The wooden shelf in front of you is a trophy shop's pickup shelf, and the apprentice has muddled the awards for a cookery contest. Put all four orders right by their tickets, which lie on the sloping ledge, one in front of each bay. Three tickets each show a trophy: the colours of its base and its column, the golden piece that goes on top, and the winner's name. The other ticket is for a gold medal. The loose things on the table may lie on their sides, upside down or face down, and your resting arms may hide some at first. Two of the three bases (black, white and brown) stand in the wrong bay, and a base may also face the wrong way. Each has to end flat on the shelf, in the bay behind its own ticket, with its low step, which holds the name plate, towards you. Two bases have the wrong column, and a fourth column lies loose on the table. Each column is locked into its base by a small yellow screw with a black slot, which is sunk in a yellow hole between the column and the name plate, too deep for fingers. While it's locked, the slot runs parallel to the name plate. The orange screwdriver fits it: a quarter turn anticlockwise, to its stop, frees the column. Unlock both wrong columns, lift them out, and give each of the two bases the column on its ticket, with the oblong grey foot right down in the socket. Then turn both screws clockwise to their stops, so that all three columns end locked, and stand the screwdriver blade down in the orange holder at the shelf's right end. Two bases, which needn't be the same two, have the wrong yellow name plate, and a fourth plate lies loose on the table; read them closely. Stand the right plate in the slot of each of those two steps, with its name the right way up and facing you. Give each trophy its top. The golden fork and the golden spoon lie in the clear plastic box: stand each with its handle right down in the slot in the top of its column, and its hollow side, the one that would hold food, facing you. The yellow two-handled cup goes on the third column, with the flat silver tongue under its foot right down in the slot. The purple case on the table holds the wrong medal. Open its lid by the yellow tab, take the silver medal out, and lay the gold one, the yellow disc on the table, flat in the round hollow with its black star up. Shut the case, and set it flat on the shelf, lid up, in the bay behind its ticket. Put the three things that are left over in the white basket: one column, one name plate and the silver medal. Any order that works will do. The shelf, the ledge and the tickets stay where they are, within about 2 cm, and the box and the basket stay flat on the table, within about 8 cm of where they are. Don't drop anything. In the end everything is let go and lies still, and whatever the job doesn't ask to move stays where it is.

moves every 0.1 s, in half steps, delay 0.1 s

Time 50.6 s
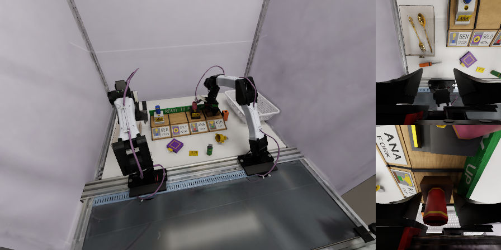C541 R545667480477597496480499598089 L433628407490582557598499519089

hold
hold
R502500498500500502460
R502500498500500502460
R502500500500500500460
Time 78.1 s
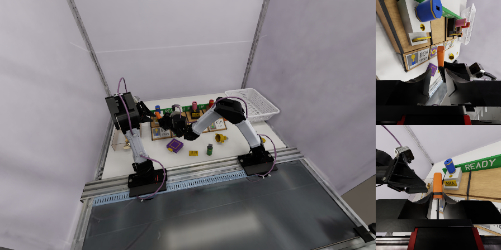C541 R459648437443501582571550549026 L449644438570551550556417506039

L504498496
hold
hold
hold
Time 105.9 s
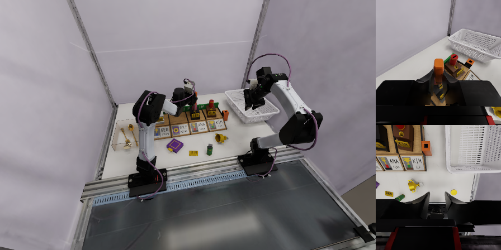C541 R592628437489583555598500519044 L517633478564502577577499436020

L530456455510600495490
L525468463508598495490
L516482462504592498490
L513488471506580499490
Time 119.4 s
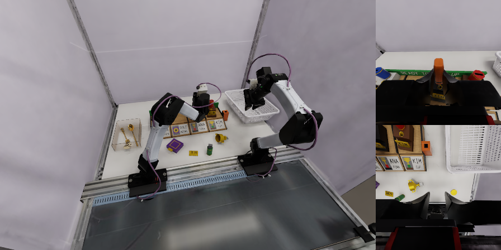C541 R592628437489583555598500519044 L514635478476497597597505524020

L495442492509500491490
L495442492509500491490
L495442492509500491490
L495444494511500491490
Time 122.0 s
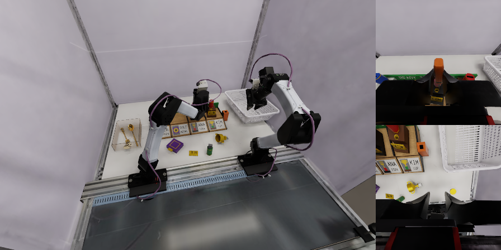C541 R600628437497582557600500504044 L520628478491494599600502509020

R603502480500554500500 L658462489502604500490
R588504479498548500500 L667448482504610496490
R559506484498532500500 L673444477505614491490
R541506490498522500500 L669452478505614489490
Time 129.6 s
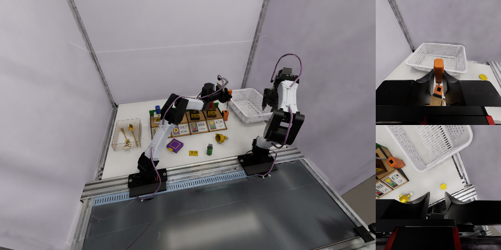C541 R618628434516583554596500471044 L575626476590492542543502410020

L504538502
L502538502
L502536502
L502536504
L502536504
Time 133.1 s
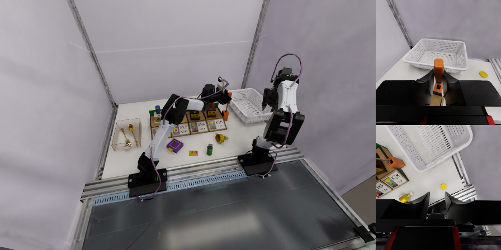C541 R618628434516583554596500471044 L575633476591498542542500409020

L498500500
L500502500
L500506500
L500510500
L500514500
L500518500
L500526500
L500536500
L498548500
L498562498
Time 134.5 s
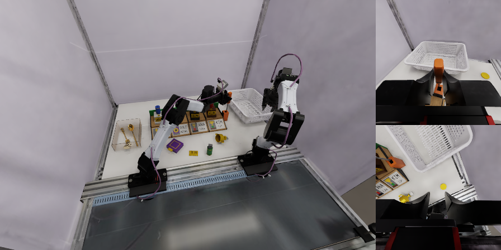C541 R618628434516583554596500471044 L575635476591494542542502409020

L498596498493500507490
L498608498491498507490
L498620500489498509490
L498632500485498512490
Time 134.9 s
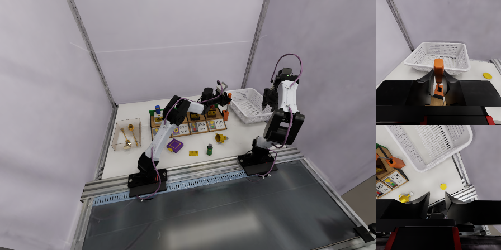C541 R618628434516583554596500471044 L576635476590488541542505409020

L498632498481498516490
L496632498478498518490
L496632496476498520490
L496634496476498520490
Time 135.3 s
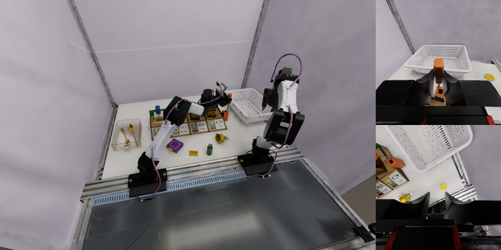C541 R618628434516583554596500471044 L576635476590485540542507409020

L496634496476498520490
L496632496476498520490
L496630496474498521490
L496624498474498521490
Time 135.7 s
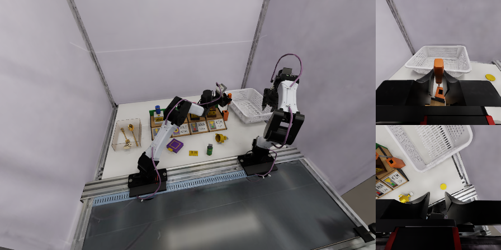C541 R618628434516583554596500471044 L576635476590483540542508409020

L498626498472498523490
L498626498472498523490
L498626498470498525490
L498626498470498525490
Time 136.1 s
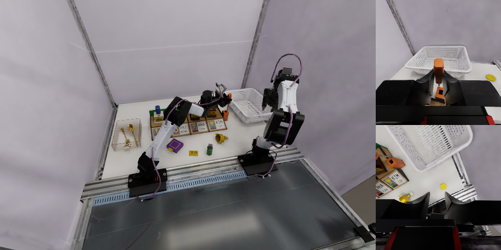C541 R618628434516583554596500471044 L576635476590482540542508410020

L496612498470498525490
L496596496468498527490
L496580496468498527490
L496562496468498527490
L496546496467498527490
L496530496468498525490
L496512496472500521490
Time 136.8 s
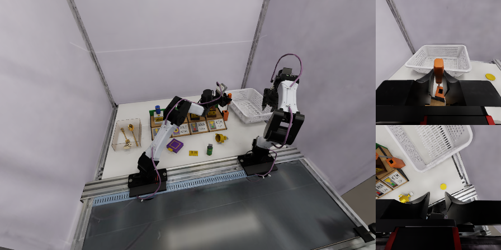C541 R618628434516583554596500471044 L576635476590486541542507410020

L495494494475500516490
L495480494481500514490
L495466492487500509490
L493468495489500507490
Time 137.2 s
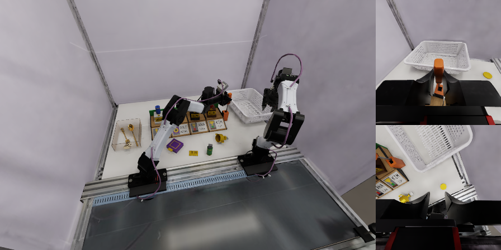C541 R618628434516583554596500471044 L576635476591494542542504409020

L495468494492500503490
L495468494494500503490
L495466494
L497462494
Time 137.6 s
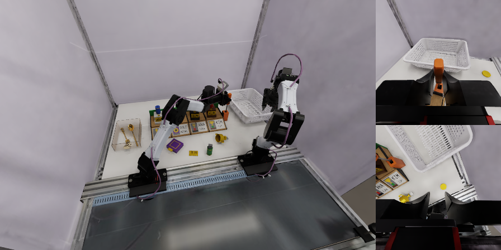C541 R618628434516583554596500471044 L575637476591499542542501409020

L499452494
L499446494503500494490
L498446496503500494490
L500448496505500493490
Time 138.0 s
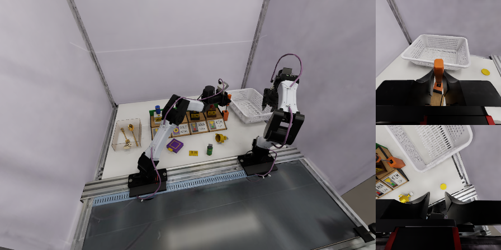C541 R618628434516583554596500471044 L575638476591502542542500409020

L500450498507500491490
L502456500509500491490
L502466500507500493490
L502480502508500495490
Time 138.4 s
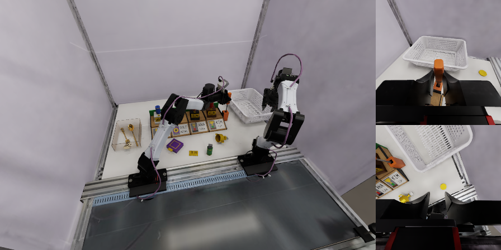C541 R618628434516583554596500471044 L575633476591501543543499409020

L502492502506500495490
hold
hold
L502508500
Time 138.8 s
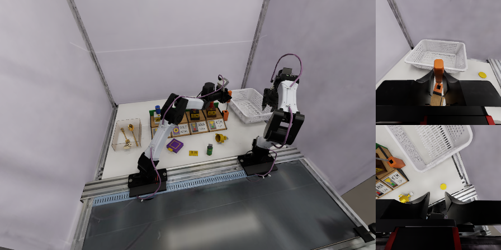C541 R618628434516583554596500471044 L575630476591498542542500409020

L502512500
L502516500
L500518502
L500518502
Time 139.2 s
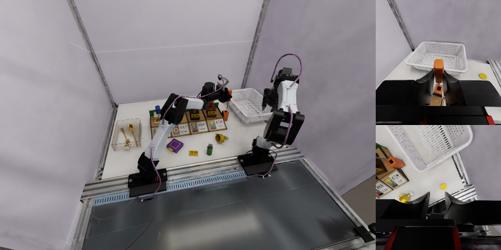C541 R618628434516583554596500471044 L575629476590496542542501409020

L500518502
L500518500
L500518500
L500518500
L500520500496500504490
L500524500495500507490
L500526500495500507490
L500528500495500509490
L500526502495500509490
L500526502495500509490
L500526502497500508490
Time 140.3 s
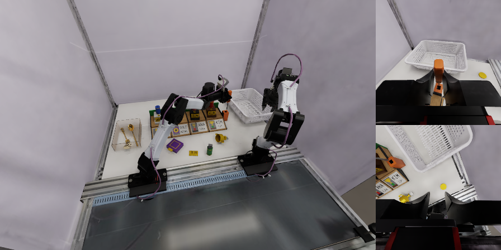C541 R618628434516583554596500471044 L575631476591499542542500409020

L502526502499500506490
L502526504
L502530504
L500536504
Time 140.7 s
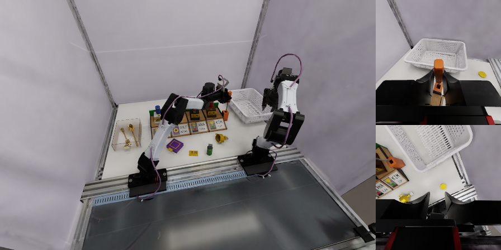C541 R618628434516583554596500471044 L575632476591500543543500409020

L502538504
L500544502
L500550502
L498556502
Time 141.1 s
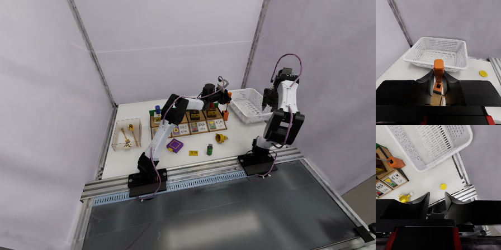C541 R618628434516583554596500471044 L575634476591500543543499409020

L498560502
L498562502
L500574502
L500586502499500506490
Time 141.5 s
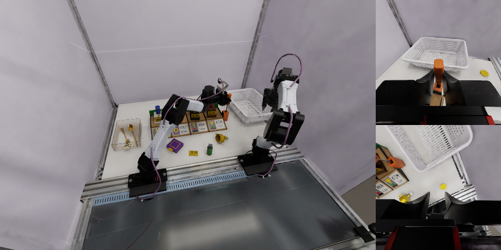C541 R618628434516583554596500471044 L575636475591497542542501409020

L500600502497500508490
L500612504493498511490
L498608504493498511490
L498564502497498506490
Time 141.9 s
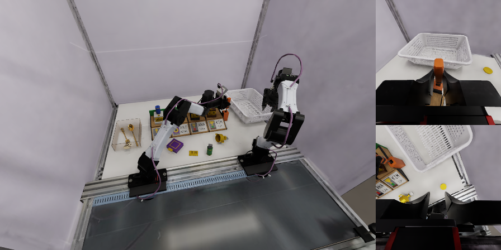C541 R618628434516583554596500471044 L575648476591501541541500409020

L496532502
L498522500
L496520500
L496520500
L496520500
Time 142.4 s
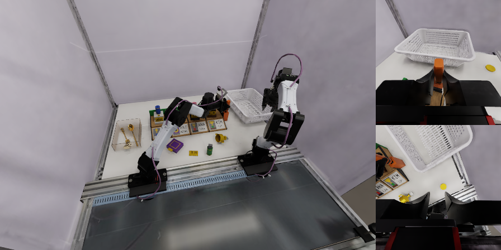C541 R618628434516583554596500471044 L575649476591501541541500409020

L496520502
L498518502
L498518502
L498516500
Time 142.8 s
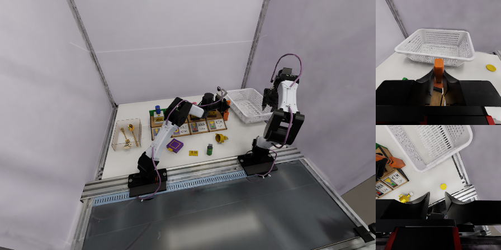C541 R618628434516583554596500471044 L575650476591500542542500409020

L498514500
L498510500
L498508500
L500508500
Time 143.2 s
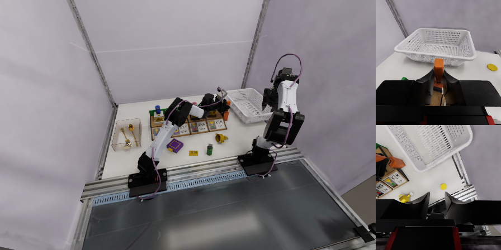C541 R618628434516583554596500471044 L576651476591501542542501409020

L500508500
L500508500
L500508500
L498506500
L500506500
L498504500
L498504500
L500504500
L500504500
L498504500
L498504500
L500504500498500500519
L498504500498500500519
L500504500500500500518
L500490502
L500480502508500495500
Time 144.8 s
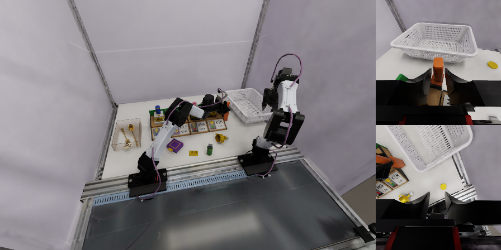C541 R618628434516583554596500471044 L575655475591505542542499409037

L500476502507500493500
L500476502508500495500
L498476504507500493500
L494478505506500495500
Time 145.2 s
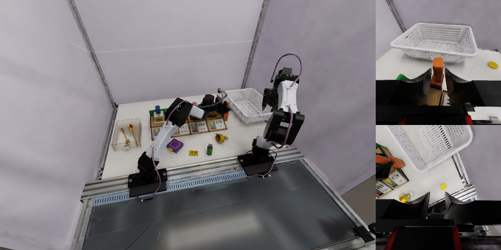C541 R618628434516583554596500471044 L575654475591504542542499409037

L478480496506500495500
L462482486506502495500
L450478477506502495500
L447446475509502491500
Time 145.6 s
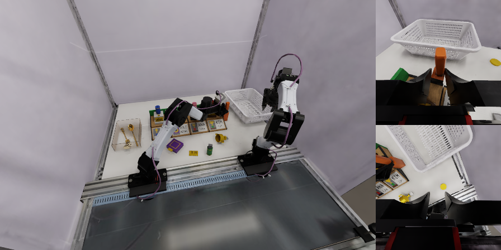C541 R618628434516583554596500471044 L572658475590504543543499410037

L458454480505500493500
L472462485505500491500
L491462489505502491500
L501462488505502491500
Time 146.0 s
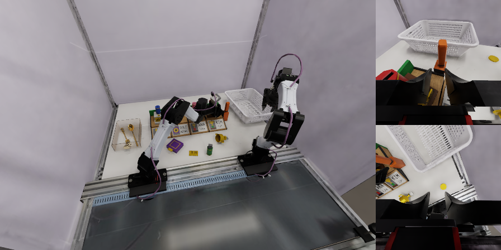C541 R618628434516583554596500471044 L565657473590502544544500410037

L503464490501502494500
L503464492
L503464492
L503464492
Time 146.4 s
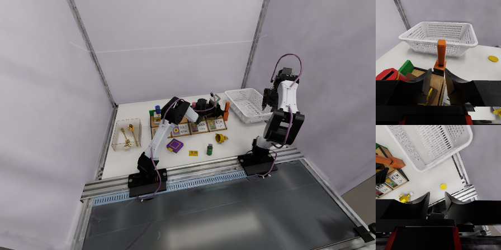C541 R618628434516583554596500471044 L564657472590501544544501410037

L503466492
L503468494
L504478496
L504494496
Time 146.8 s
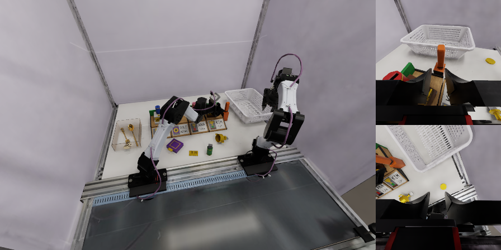C541 R618628434516583554596500470044 L564652472590498544544500410037

L504506498
L502512500
L502510500
L500508500
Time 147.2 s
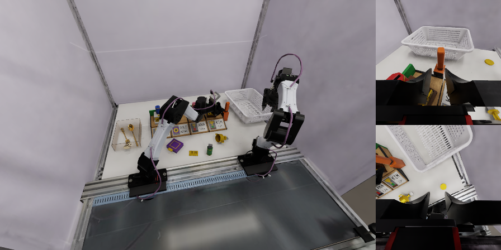C541 R618628434516583554596500470044 L564652472590499544544500410037

L502506500
L500506502
L500504502
L500504502
L502504500
L502504502
L500504502
L500504502
L500504502
L502504502
L500504502
L522506502
L543510504498500502500
L551508509
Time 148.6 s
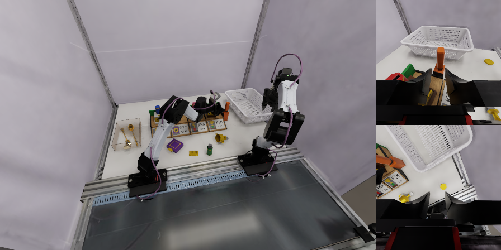C541 R618628434516583554596500470044 L565652472590498544544500410037

L553512509
L539514510
L528512517
L518512518498496502500
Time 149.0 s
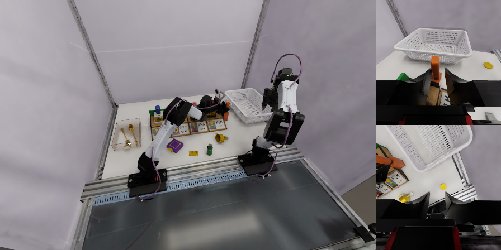C541 R618628434516583554596500470044 L574651473591498541541500409037

L516510519
L511510511
L509510507
L504510504
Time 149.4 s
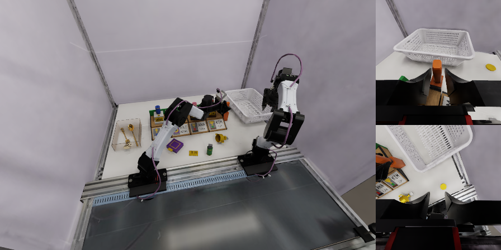C541 R618628434516583554596500470044 L575651474591499542542500409037

L504508504
L504508504
L504508504
L502508504
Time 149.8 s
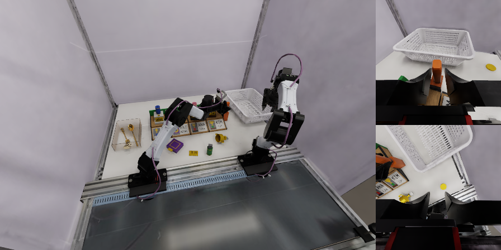C541 R618628434516583554596500470044 L575652475591499542542500409037

L502504502
hold
L498498502
L500496502
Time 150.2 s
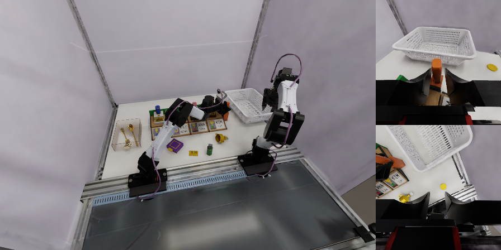C541 R618628434516583554596500470044 L576653475590500543543499410037

hold
hold
hold
hold
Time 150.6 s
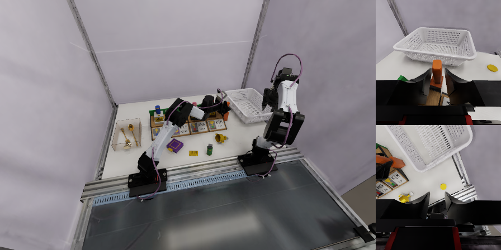C541 R618628434516583554596500470044 L576652475590499543543500410037

L500502500500500500462
L498502500500500500462
L500502500500500500475
L500502498500502500481
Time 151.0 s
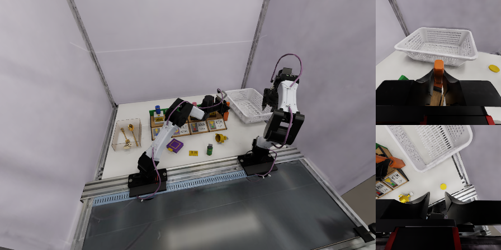C541 R618628434516583554596500470044 L576652476590499544544500410020

L500502498500502500481
L500502496500502500481
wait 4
L500492496
L499484494
L497468494
L497452494498502500490
L497426494
L497400492
L497378492
L497356492
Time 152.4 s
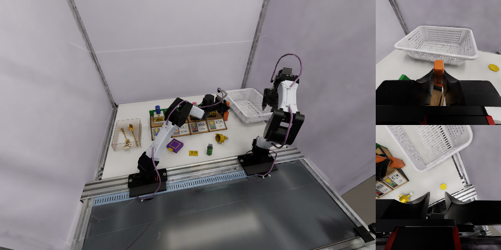C541 R618628434516583554596500470044 L575652476589503544545500410020

L499344492505502491490
L499336490509502487490
L499360490509502487490
L499392492507500489490
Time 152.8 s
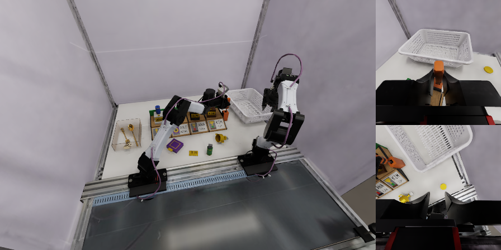C541 R618628434516583554596500470044 L575643476590505544544500410020

L499416494505500489490
L499422494505500489490
L499422494505500489490
L499422494505500489490
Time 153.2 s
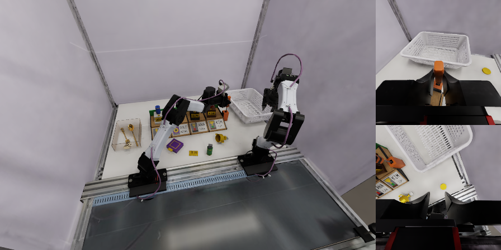C541 R618628434516583554596500470044 L575640476590504544544500410020

L497424494507500489490
L499428494507500491490
L500446496507500493490
L502478498
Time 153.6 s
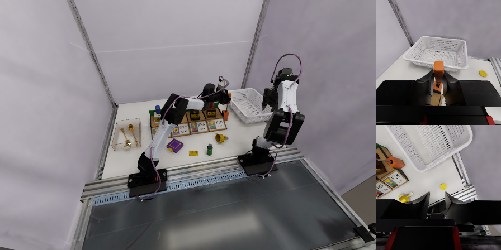C541 R618628434516583554596500470044 L575631475590500544544500410020

L502516502
L500538504
L501540506
L501538506
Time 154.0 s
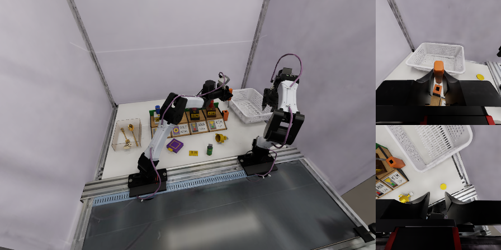C541 R618628434516583554596500470044 L575626474590497543543501410020

L501538506
L501536506
L501536506
L500532504
L498522502
L498508500
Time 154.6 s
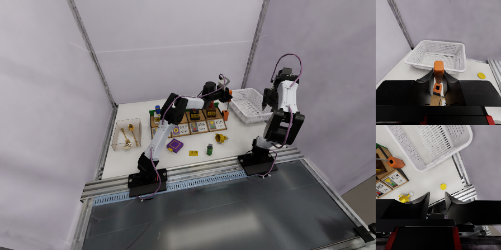C541 R618628434516583554596500470044 L575630475590499543543500410020

hold
L500492500
L500492500
L500494500
L500494500
L471494493498524504490
L444494485497546508490
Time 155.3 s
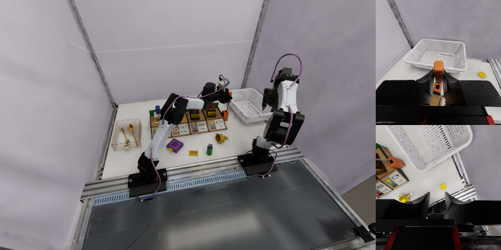C541 R618628434516583554596500470044 L575631474590500543543500410020

L410486489495560511490
L378476504495562513490
L378458508497554510490
L396438500501552506490
